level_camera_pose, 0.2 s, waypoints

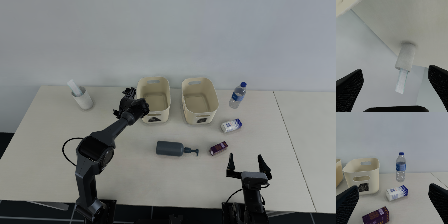R 307 727 264, 8 3 100, 100 -2 -8, 105. L -243 753 563, -60 58 55, -42 36 -83, 94. Camera 952, -1 83 56, 100 1 0
R577682316508503600600498492105 L439688391440558555458536417094

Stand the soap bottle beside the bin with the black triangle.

R577682316508502600600498492105 L447690386447565555463540416094
